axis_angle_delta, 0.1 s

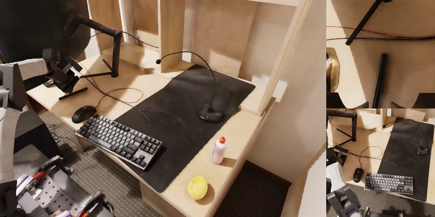R 463 407 62, 58 30 -76, -3 -92 -39, 39. Camera 78 -477 628, 62 45 -65, 58 -81 -1

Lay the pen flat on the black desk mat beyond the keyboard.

position: 0.1 0.3 -1.1; rotation: 0.00 -0.13 0.99 1.6; gripper: 3.9
